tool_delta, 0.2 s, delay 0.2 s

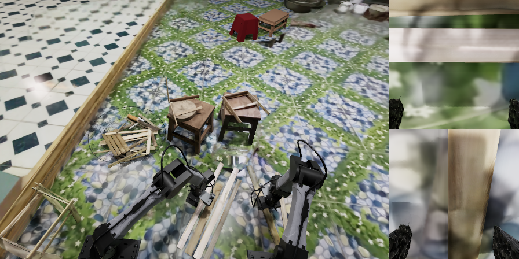R 440 1093 357, 0 100 -1, 99 0 15, 70. L 45 1089 403, -1 100 0, -47 0 -88, 89. Camera 843, 3 76 65, 100 -3 0

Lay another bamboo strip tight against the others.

R506512493499500499501 L500500500500500500501
